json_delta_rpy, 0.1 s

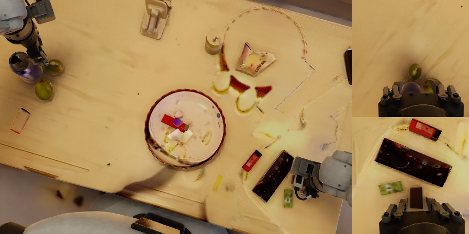R 312 -332 21, 0 1 -100, 100 5 0, 40. L 402 447 142, 0 0 -100, -78 -63 0, 59. Camera 158 -9 1266, 17 6 -98, 32 -95 0

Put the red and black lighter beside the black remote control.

{"right": {"position": {"x": 1.0, "y": -0.6, "z": 0.4}, "rotation": {"roll": 0.0, "pitch": -0.2, "yaw": -0.1}, "grip": 0.51}, "left": {"grip": 0.67}}
